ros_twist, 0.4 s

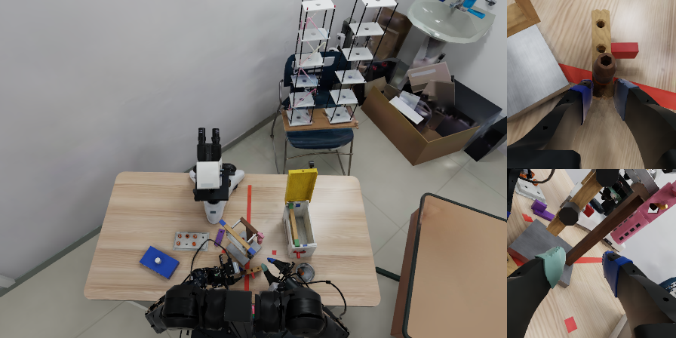R 213 -71 117, 67 75 -1, 51 -45 73, 33. L 190 22 35, 26 -79 -55, -96 -29 -2, 18. Camera -104 -26 1325, 52 1 -85, 3 -100 1

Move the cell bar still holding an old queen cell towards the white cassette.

right_twist: {linear: {x: 0.000, y: -0.001, z: 0.000}, angular: {x: 0.00, y: 0.00, z: 0.00}}
right_gripper: {position: 0.034}
left_twist: {linear: {x: -0.008, y: 0.109, z: 0.012}, angular: {x: -0.04, y: 0.00, z: -0.10}}
left_gripper: {position: 0.000}
